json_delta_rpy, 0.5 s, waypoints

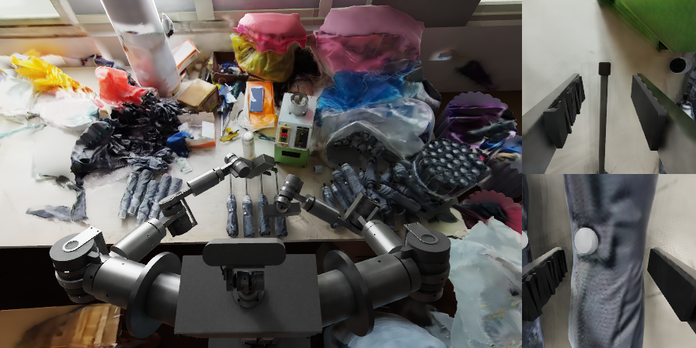R 385 -108 27, 21 1 -98, 7 -100 0, 65. L 610 -78 55, 22 -62 -76, 9 -76 64, 37. Camera -181 -44 1422, 50 2 -87, -1 -100 -2

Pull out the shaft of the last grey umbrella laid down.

{"right": {"position": {"x": -3.2, "y": -0.8, "z": 17.1}, "rotation": {"roll": 0.1, "pitch": 0.0, "yaw": -0.1}, "grip": 0.66}, "left": {"position": {"x": -2.4, "y": 7.7, "z": 8.3}, "rotation": {"roll": 0.1, "pitch": -0.1, "yaw": 0.0}}}
